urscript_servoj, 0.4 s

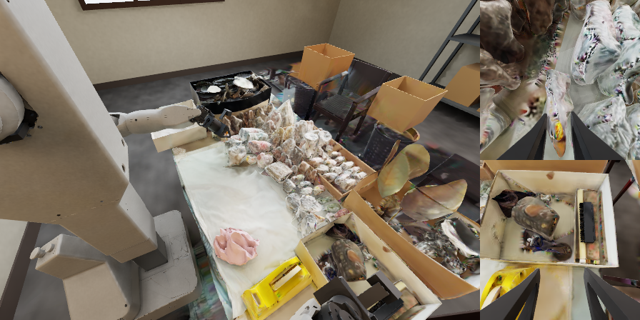R joints -30 -90 59 100 -91 -20 -7, 554 -554 192, 66 4 -75, 7 -100 0, 49. L joints -2 26 -15 -108 70 42 -52, 557 244 82, 62 3 -79, 24 -96 15, 27. Camera 298 -517 721, 28 64 -72, 92 -40 0
servoj([-0.5243, -1.5661, 1.0299, 1.7384, -1.5811, -0.3429, -0.1270]) # right
rq_move(117) # right
servoj([-0.0332, 0.4529, -0.2661, -1.8768, 1.2227, 0.7396, -0.9011]) # left
rq_move(180) # left

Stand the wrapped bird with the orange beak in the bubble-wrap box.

rq_move(116) # right
servoj([-0.0373, 0.4552, -0.2583, -1.8900, 1.2311, 0.7477, -0.9081]) # left
rq_move(199) # left
